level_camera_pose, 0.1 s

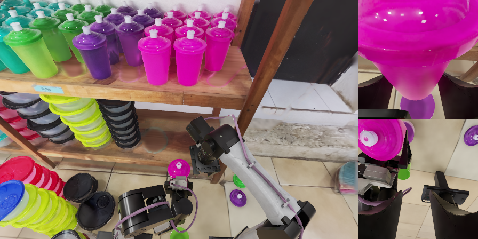R 106 612 266, -6 98 21, 99 4 12, 45. L 25 799 312, 4 12 99, 100 -5 -3, 70. Camera 849, 2 75 66, 100 -3 0
R526653317494598521599504512045 L506700328504512599600495497070

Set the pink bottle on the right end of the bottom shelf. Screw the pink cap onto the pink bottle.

R528651321497597525600501506045 L506693343515513598599503484029
